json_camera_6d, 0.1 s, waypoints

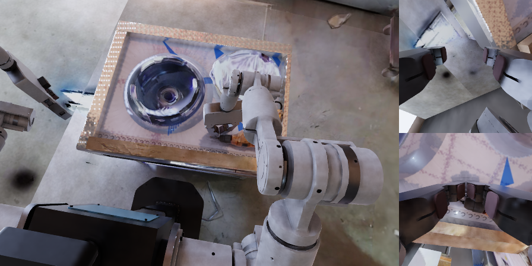R 91 -8 1028, -1 30 95, 100 -7 3, 16. L -610 -114 967, -1 35 94, 63 73 -27, 102. Base. Camera 1005, 0 -28 -96
{"right": {"position": [0.091, -0.008, 1.028], "rotation": [-0.075, -0.952, 0.296, 0.997, -0.070, 0.028], "gripper": 0.016}, "left": {"position": [-0.610, -0.114, 0.967], "rotation": [0.777, -0.585, 0.230, 0.629, 0.730, -0.267], "gripper": 0.102}, "base": [0.000, 0.000, 0.000]}

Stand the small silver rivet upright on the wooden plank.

{"right": {"position": [0.091, -0.019, 0.994], "rotation": [-0.073, -0.953, 0.294, 0.997, -0.069, 0.022], "gripper": 0.017}, "left": {"position": [-0.610, -0.114, 0.967], "rotation": [0.778, -0.585, 0.230, 0.629, 0.730, -0.267], "gripper": 0.102}, "base": [0.000, 0.000, -0.001]}
